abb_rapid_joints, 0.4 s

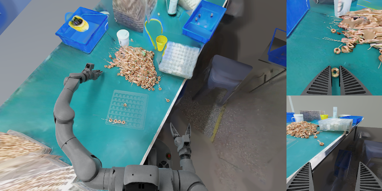R joints -128 3 8 -163 5 -17 5, 337 -267 52, 93 -2 -37, -1 -100 2, 119. L joints -44 48 123 -49 -95 21 -25, 793 385 20, 67 -25 -70, -35 -94 0, 20. Camera 51 5 1143, 42 0 -91, 3 -100 1
T_ROB_R: MoveAbsJ [-127.9,2.8,8.5,-163.1,4.6,-17.1,4.8], vmax, fine, tool0;
T_ROB_R: g_MoveTo 118.6;
T_ROB_L: MoveAbsJ [-44.0,48.1,123.1,-48.7,-94.8,20.9,-24.5], vmax, fine, tool0;
T_ROB_L: g_MoveTo 20.2;

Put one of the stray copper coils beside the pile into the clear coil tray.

T_ROB_L: MoveAbsJ [-43.9,47.6,123.1,-47.7,-94.8,21.4,-25.2], vmax, fine, tool0;
T_ROB_L: g_MoveTo 8.4;
